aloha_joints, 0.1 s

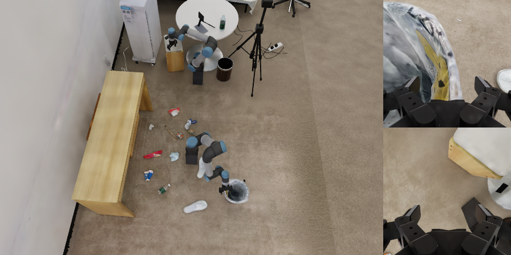R joints -205 -118 115 -90 -91 18, 330 -608 627, 3 -2 -100, -67 -74 0, 85. L joints -59 -48 122 -193 -98 14, -397 1060 256, -13 49 -86, 96 26 0, 85. Camera -81 1750 3136, 3 -45 -89, -100 -7 0
[-1.026, -0.844, 2.129, -3.367, -1.714, 0.244, 1.00, -3.570, -2.055, 2.015, -1.567, -1.583, 0.307, 1.00]

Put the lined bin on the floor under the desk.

[-1.027, -0.835, 2.125, -3.374, -1.714, 0.244, 1.00, -3.570, -2.055, 2.015, -1.567, -1.583, 0.307, 1.00]
